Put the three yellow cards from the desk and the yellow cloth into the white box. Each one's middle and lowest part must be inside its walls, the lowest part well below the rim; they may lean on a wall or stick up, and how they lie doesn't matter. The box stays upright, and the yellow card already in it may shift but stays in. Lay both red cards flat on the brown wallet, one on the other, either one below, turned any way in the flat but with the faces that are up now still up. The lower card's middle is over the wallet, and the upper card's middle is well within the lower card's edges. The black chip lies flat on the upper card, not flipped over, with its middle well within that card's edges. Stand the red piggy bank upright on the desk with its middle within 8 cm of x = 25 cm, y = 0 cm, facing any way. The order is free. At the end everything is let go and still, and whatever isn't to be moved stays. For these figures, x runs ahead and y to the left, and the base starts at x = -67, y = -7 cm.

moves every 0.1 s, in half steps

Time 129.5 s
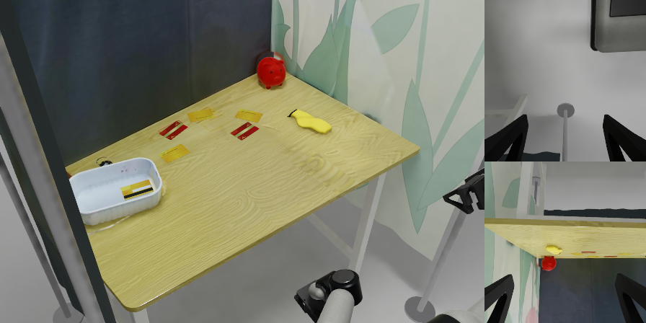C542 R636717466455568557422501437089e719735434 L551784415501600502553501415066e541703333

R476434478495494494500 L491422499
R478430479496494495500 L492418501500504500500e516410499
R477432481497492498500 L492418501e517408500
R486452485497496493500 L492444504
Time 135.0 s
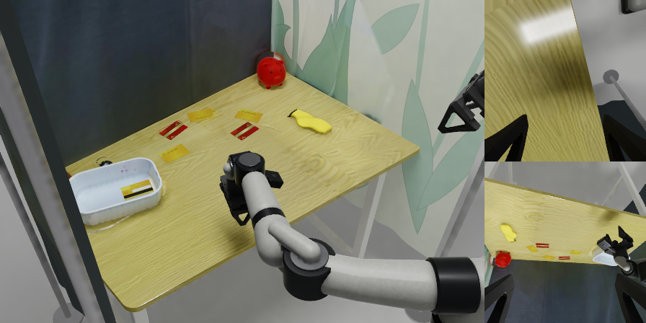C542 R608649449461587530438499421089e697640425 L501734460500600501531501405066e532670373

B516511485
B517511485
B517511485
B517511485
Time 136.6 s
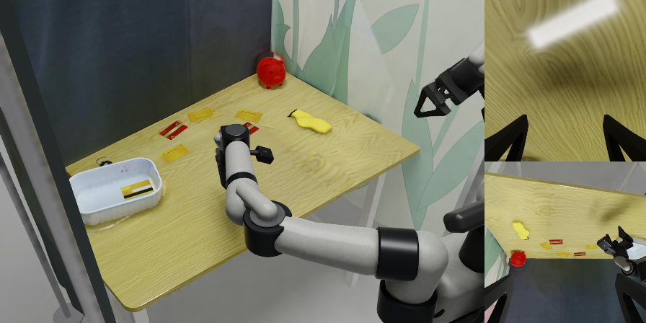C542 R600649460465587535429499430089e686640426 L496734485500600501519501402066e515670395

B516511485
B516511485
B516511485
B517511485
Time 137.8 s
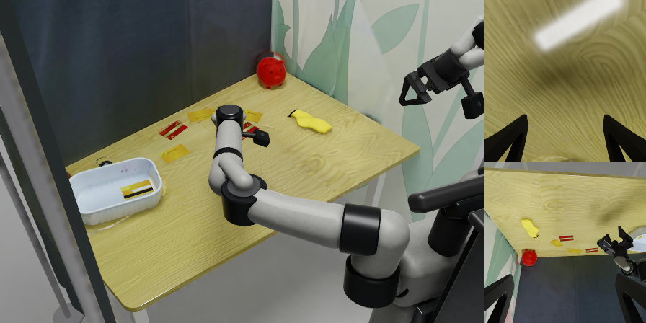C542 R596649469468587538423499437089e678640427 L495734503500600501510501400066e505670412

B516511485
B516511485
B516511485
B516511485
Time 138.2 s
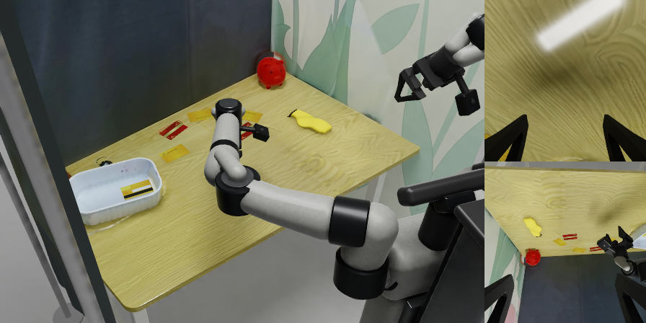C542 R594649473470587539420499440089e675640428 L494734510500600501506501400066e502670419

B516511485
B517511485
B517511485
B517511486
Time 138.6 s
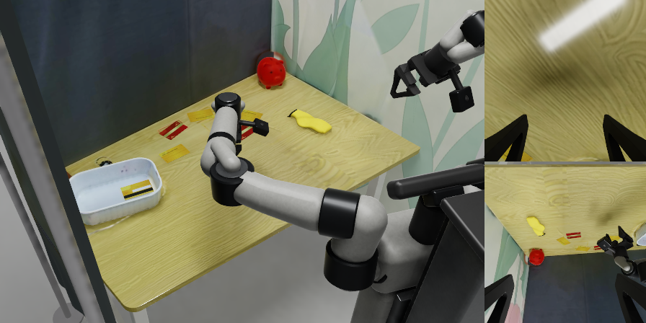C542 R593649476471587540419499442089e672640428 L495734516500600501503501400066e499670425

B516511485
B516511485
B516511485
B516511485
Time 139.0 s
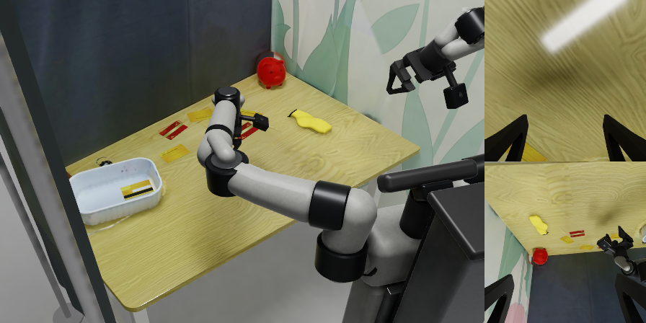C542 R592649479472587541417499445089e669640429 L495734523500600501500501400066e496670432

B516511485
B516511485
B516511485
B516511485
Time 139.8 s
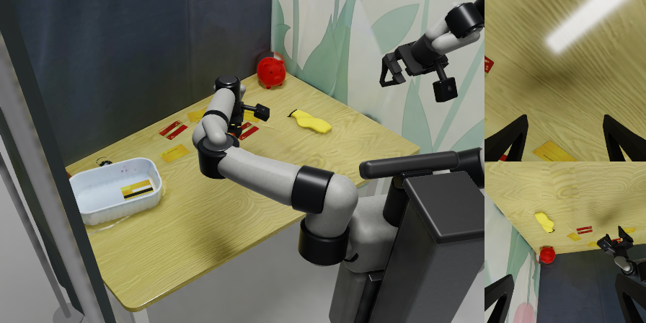C542 R590649486475587543413499450089e664640431 L496734535500600501494501400066e492670444

B516511486
B516511486
B516511485
B516511485
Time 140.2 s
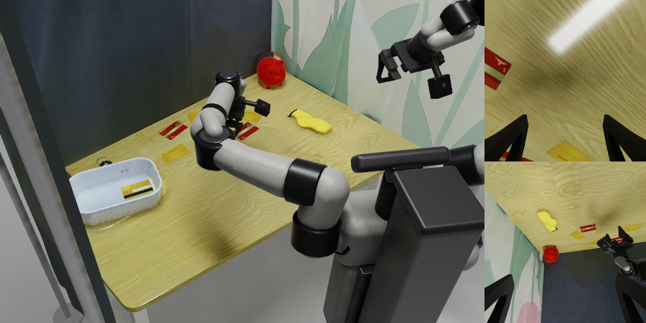C542 R589649489476587543412499453089e662640432 L496734542500600501490501400066e490670450

B516511485
B516512485
B516512485
B516512485
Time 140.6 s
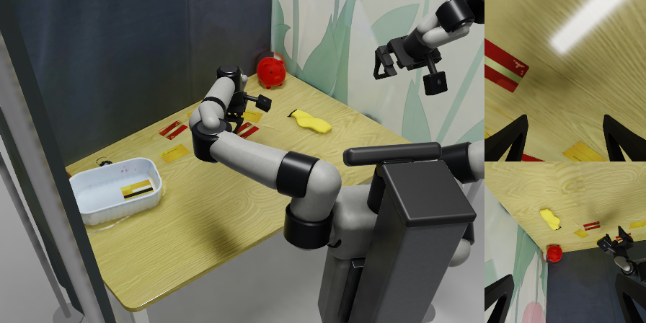C542 R589649492478587544410499455089e659640433 L497734548500600501487501401066e488670457

B516511485
B516511485
B516511485
B516511485
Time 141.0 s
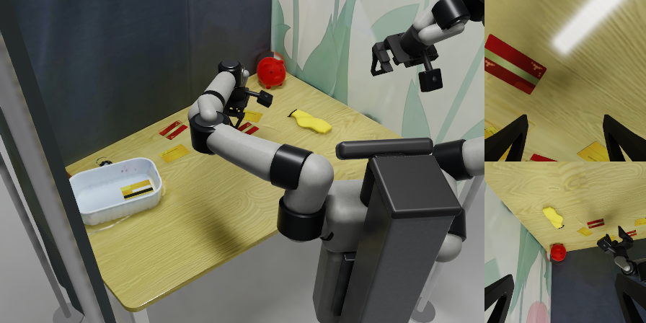C542 R588649496479587545409499459089e656640434 L499734555500600501484501401066e486670464

B516511485
B516511485
B516511485
B516511485
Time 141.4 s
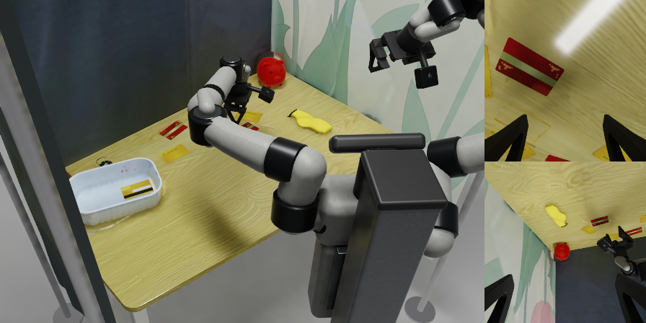C542 R587649500481587545408499462089e654640435 L500734561501600501480501402066e484670471

B516511485
B516511485
B516511486
B516512486
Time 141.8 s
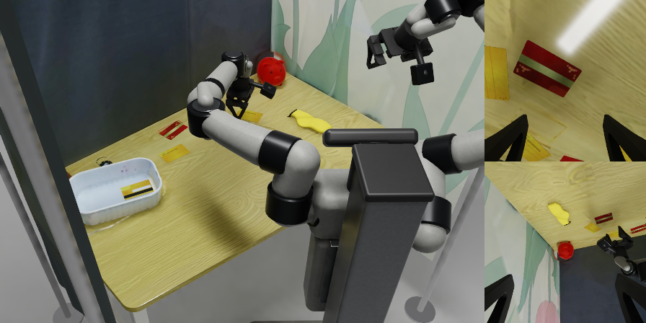C542 R587649503482587546406499465089e651640437 L502734567501600501477501403066e483670478

B516512486
B516512485
B516511485
B516511485
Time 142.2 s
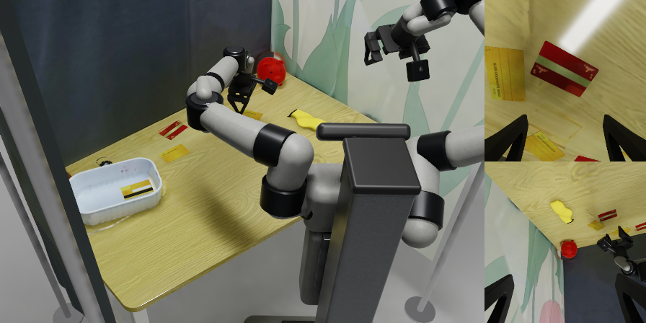C542 R586649506484587547405499468089e648640438 L504734574501600501474501403066e482670485

B516511485
B516511485
B516511485
B516510485
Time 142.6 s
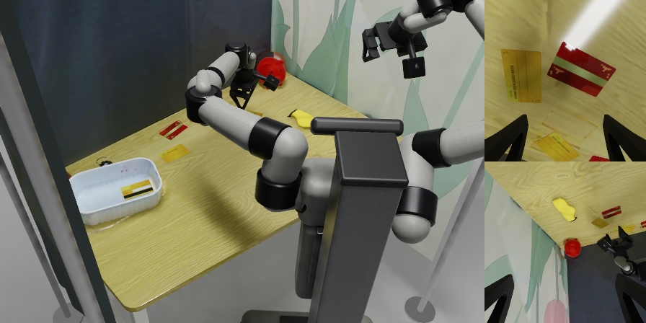C542 R586649509485587547404499470089e646640439 L505734579501600501472501404066e481670490

B516510485
B516510485
B517510485
B517510485
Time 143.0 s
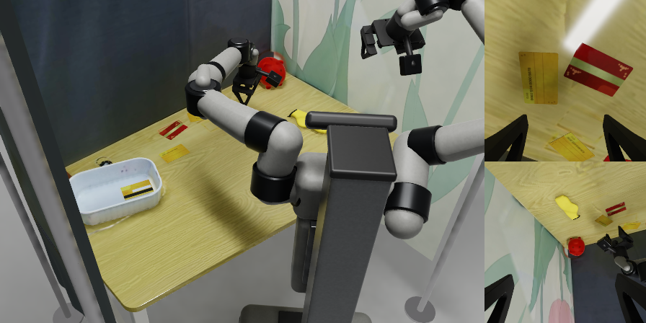C542 R586649512486587548404499473089e644640441 L507734584501600501468501405066e480670497

B517510485
B517510485
B517510485
B517510486
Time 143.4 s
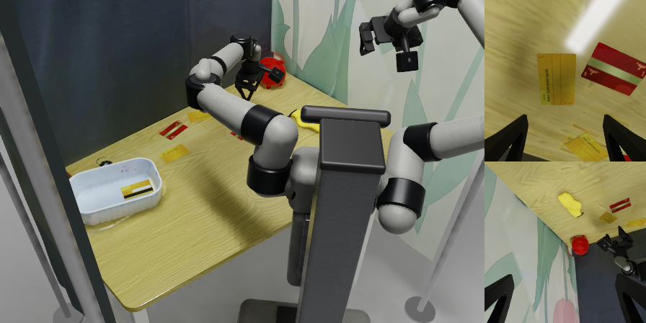C542 R586649516488587548403499477089e641640442 L510734591501600501465501406066e480670505

B517510486
B513507490
B508504494
hold
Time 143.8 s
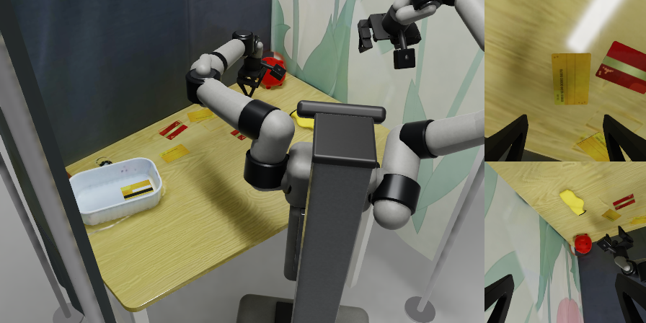C542 R586649519489587548402499479089e639640444 L511734596501600501463501407066e479670510

hold
hold
hold
L488522498500498502500
L475546497
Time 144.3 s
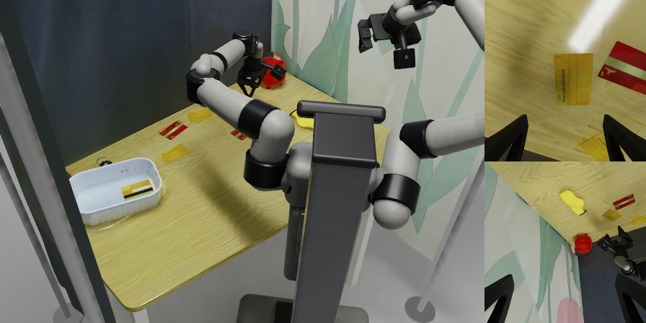C542 R586649519489587548402499479089e639640444 L511736596501600501463502407066e479671510

L477540495
L479540495498496502500
L484536500
L486538502
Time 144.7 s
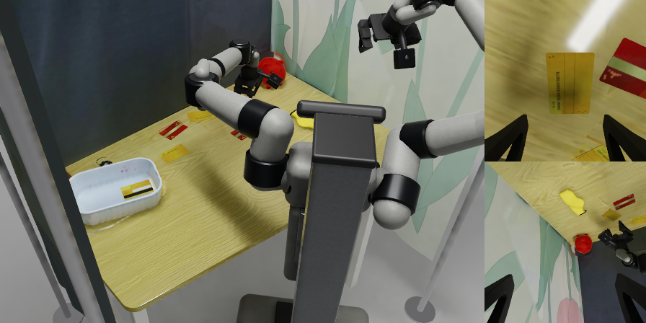C542 R586649519489587548402499479089e639640444 L509743595501600501464501407066e478673510

L488530498
L492524499
L494520501
L494520501
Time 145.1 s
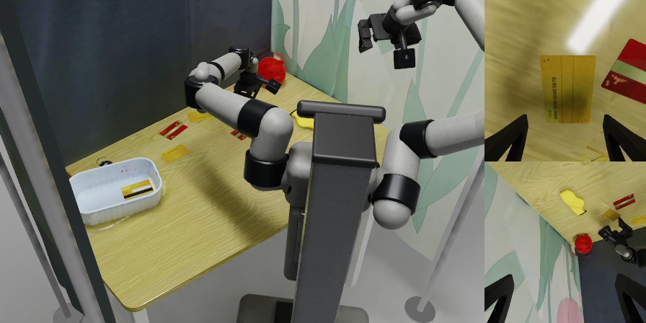C542 R586649519489587548402499479089e639640444 L508748595501600501464501407066e478675511

L494522499
L494518501
L492512503
L494512503
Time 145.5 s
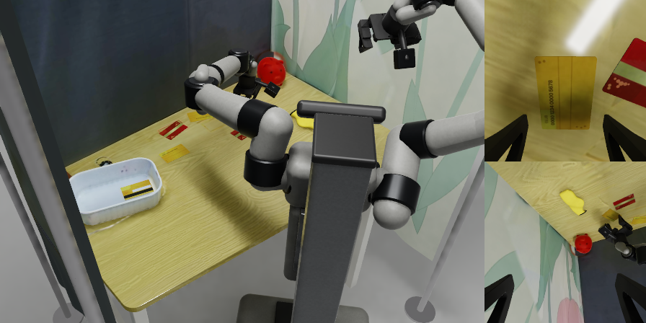C542 R586649519489587548402499479089e639640444 L507751595501600501465501406066e478676511

L496512501
L498514500
L496510501
L498506502
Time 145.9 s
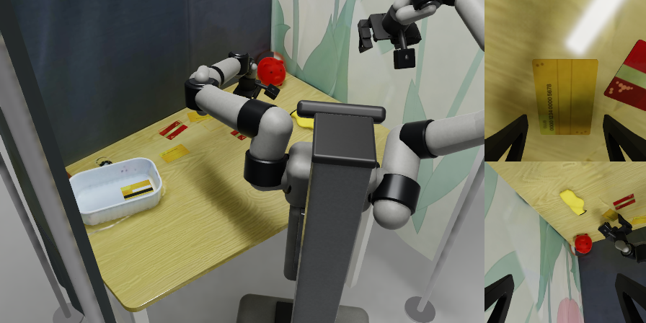C542 R586649519489587548402499479089e639640444 L507752595501600500465501406066e478677511

L496502503
L496502503
L496502501
L496502501
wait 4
L498508502
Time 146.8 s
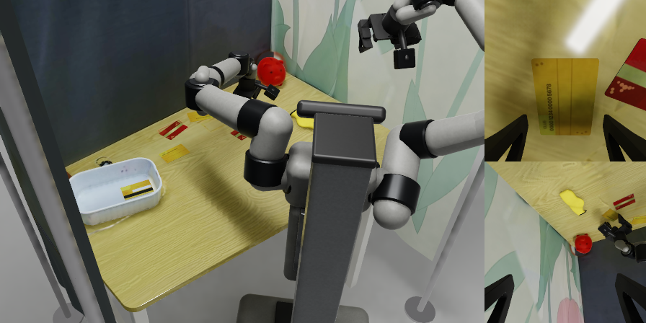C542 R586649519489587548402499479089e639640444 L507753595500600501465501406066e478677511

L496518503
L498518500
L500512498
L502506500
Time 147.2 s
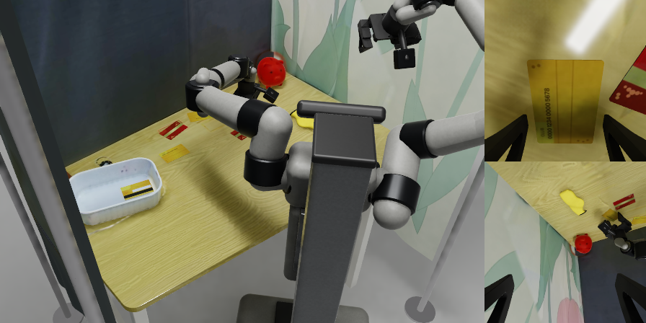C542 R586649519489587548402499479089e639640444 L506756595500600501465501406066e478679512

L500506500
L500508500
L500506500
L500508500
L500508500
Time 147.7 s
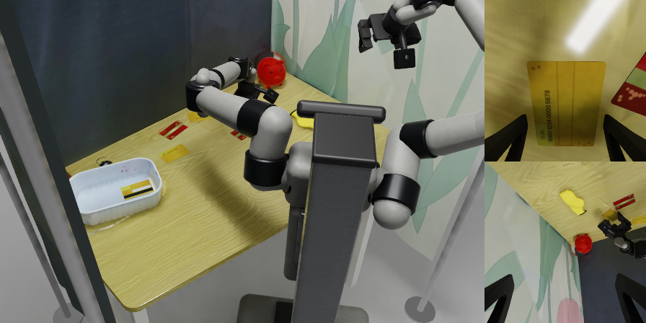C542 R586649519489587548402499479089e639640444 L506757595500600501465501406067e478679512

L500508500500500500474
L500508498500500500473
L502506500500500498485
L502506500500500498488
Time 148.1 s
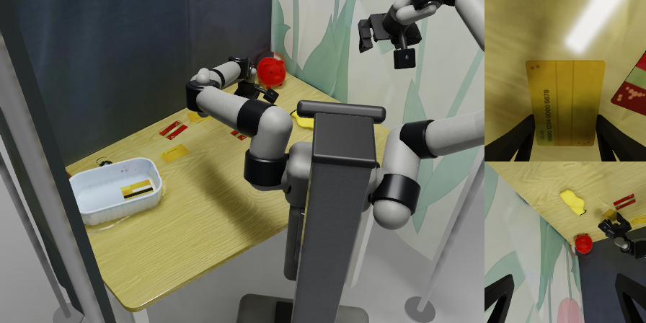C542 R586649519489587548402499479089e639640444 L506757595500600500465500406053e478679512

L504506499500500498488
L504506499500500498488
L504500497
L504492497
L504464499
L504436499
L504418499
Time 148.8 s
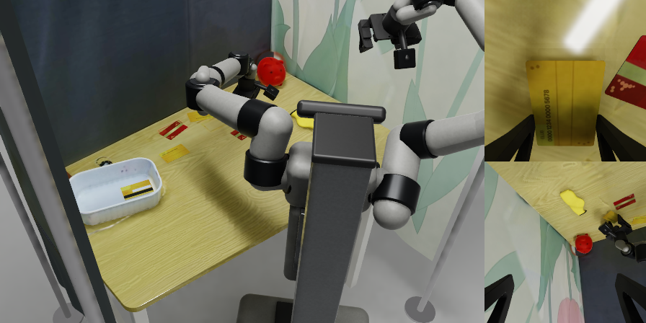C542 R586649519489587548402499479089e639640444 L506751595499600500465500406053e478677512

L504412501
L504448497
L504478497
L505496493
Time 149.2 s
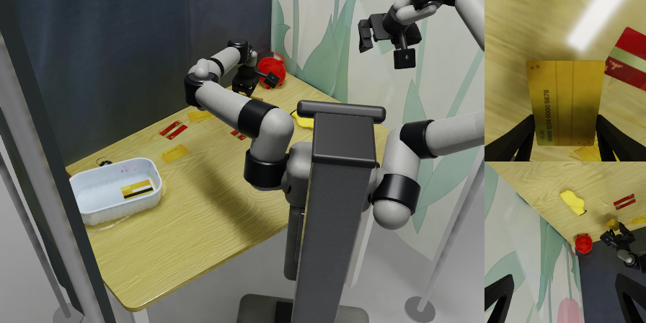C542 R586649519489587548402499479089e639640444 L506742596500600502466502406053e478673510

L505498493
L505498493
L505498493
L503498495
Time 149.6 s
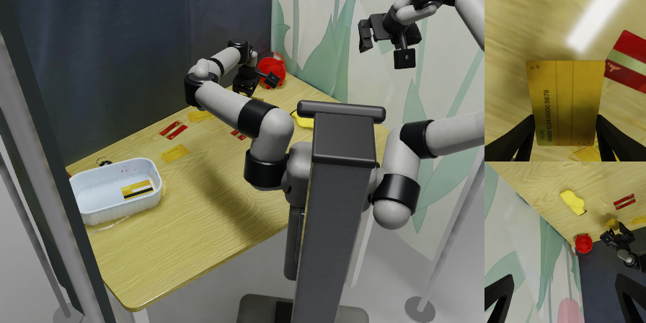C542 R586649519489587548402499479089e639640444 L507742596500600501466501406053e478673510

hold
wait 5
L481496478
L462496459
L443494452
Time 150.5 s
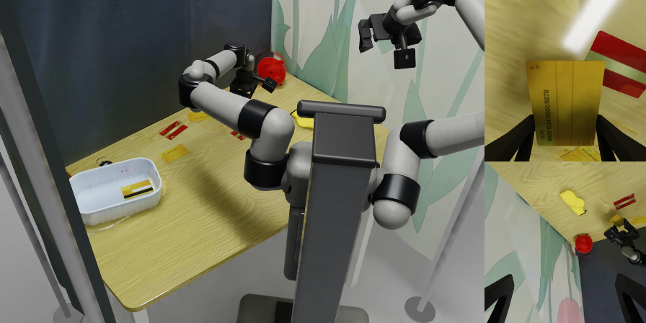C542 R586649519489587548402499479089e639640444 L503743589500600499464499407053e474671506

L441486456
L447486455
L449488455
L447490455
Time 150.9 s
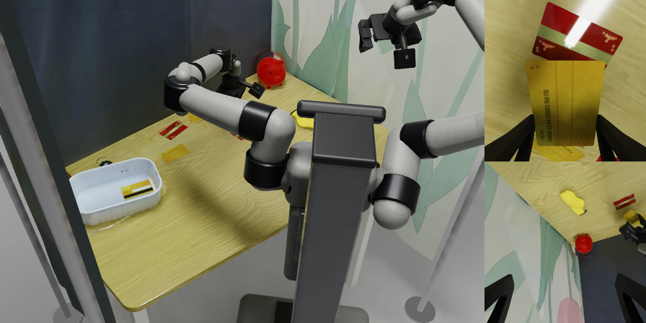C542 R586649519489587548402499479089e639640444 L493742579500600499465499406053e467666495

L449488453
L449488453
L449488455
L449490455
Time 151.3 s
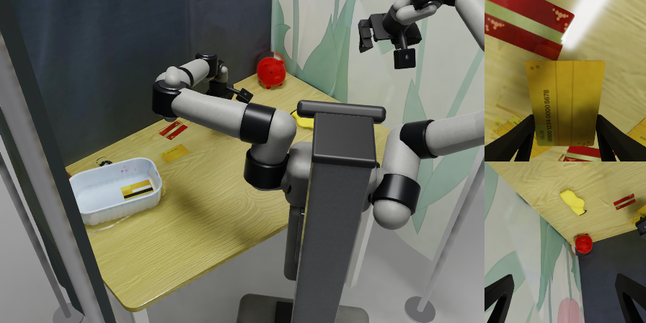C542 R586649519489587548402499479089e639640444 L483741569500600499465499406053e462663485

L449492453
L449490453
L449490453
L449490455
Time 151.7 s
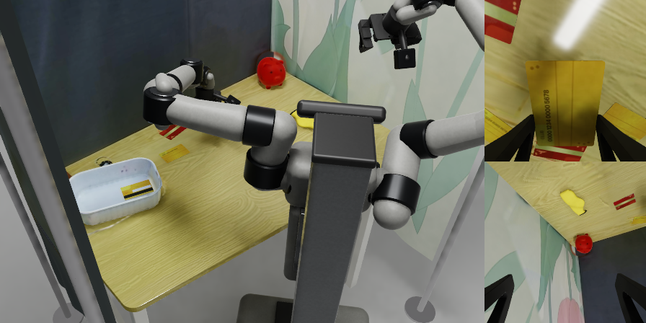C542 R586649519489587548402499479089e639640444 L474740558501600499465499406053e459660474

L449490455
L447490453
L447490453
L445492453
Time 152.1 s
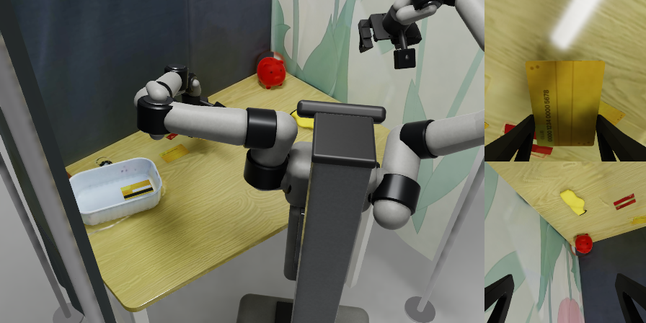C542 R586649519489587548402499479089e639640444 L466739549501600499465499406053e458659464

L447492453
L447492451
L447492453
L447492453
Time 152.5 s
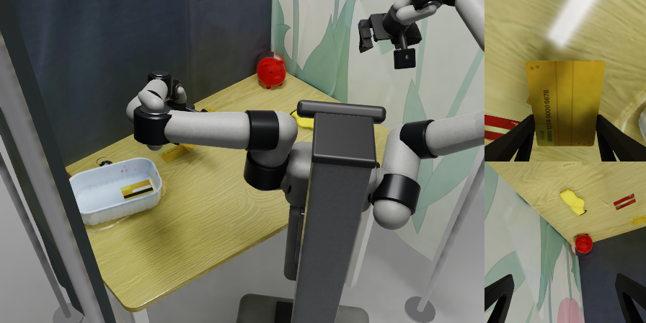C542 R586649519489587548402499479089e639640444 L456738538501600499465500406053e458658454

L445492451
L443492452
L441494452
L438496450
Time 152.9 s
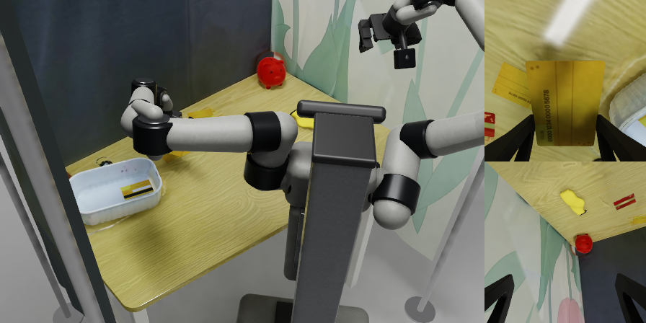C542 R586649519489587548402499479089e639640444 L448737529501600499464500407053e459658446

L440496450
L440496450
L442496450
L442498448
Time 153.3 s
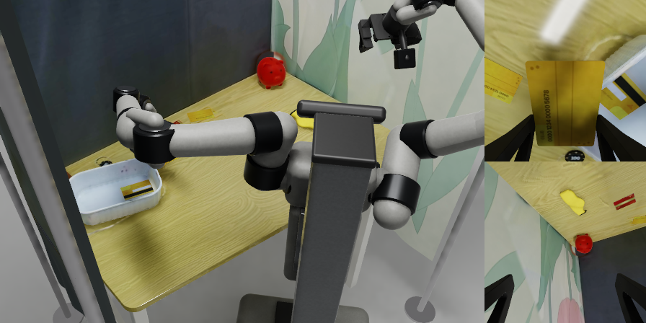C542 R586649519489587548402499479089e639640444 L437737517501600500464500407053e460658440

L442498448
L440498448
L442498448
L444506445
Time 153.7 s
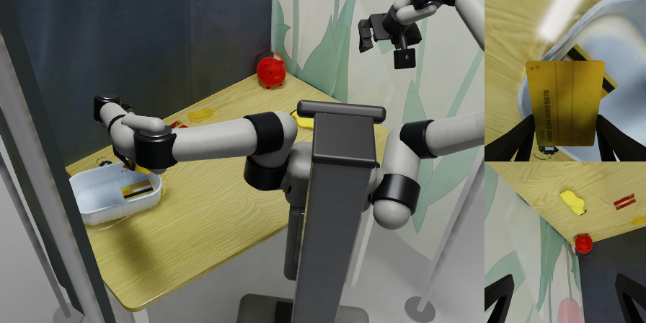C542 R586649519489587548402499479089e639640444 L429736509501600501464501407053e461658436

L444514445
L453536456
L465550469
L476562475
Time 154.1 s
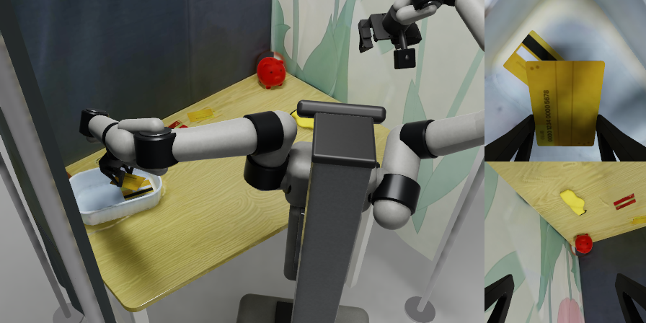C542 R586649519489587548402499479089e639640444 L420744499501600501465501406053e461658437

L480562485
L483546494
L486526500
L489508506503500504514
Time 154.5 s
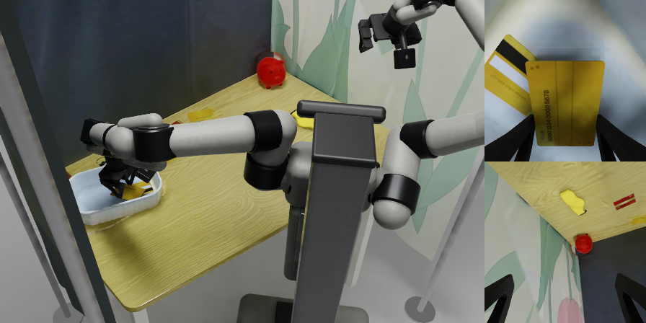C542 R586649519489587548402499479089e639640444 L419752498502600501464501407054e460659441

L488500502501500504513
L488488500501498504511
L488476500
L492458501
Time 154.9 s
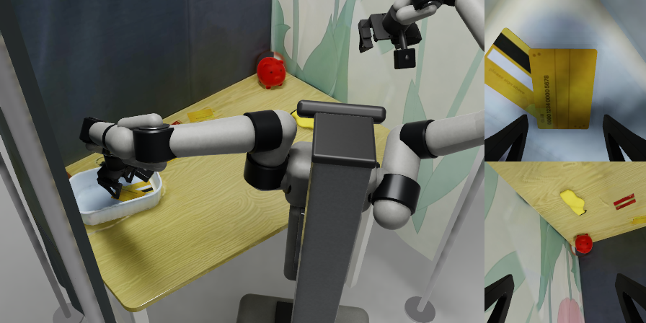C542 R586649519489587548402499479089e639640444 L418751497500600500465500407065e460659440

L496446501
L498438502e510486482
L498436502e510484484
L497466494
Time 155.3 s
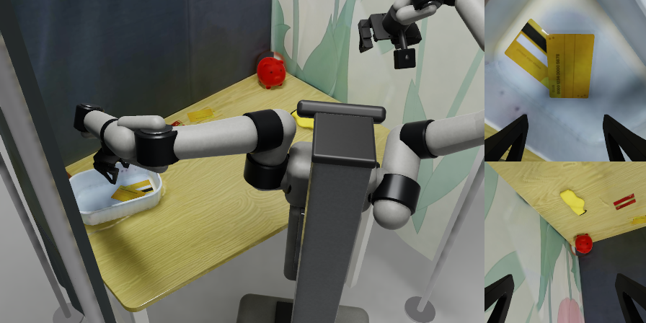C542 R586649519489587548402499479089e639640444 L418738499499600502465502406065e462657436

L499494490
L499502496
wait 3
L513496520498486500508
L528492542500474500508
